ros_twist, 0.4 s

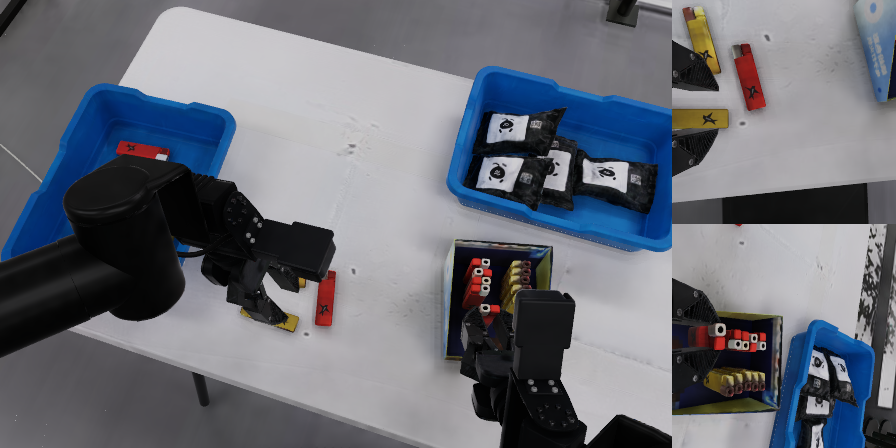R 409 -16 119, 69 21 -69, 29 -96 -1, 23. L 373 237 68, 1 -29 -96, -100 3 -3, 36. Camera 126 82 874, 42 14 -90, 31 -95 0

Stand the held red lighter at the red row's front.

right_twist: {linear: {x: 0.047, y: 0.007, z: -0.085}, angular: {x: -0.03, y: 0.03, z: -0.04}}
right_gripper: {position: 0.012}
left_twist: {linear: {x: -0.015, y: 0.011, z: -0.061}, angular: {x: 0.39, y: 0.05, z: 0.05}}
left_gripper: {position: 0.037}
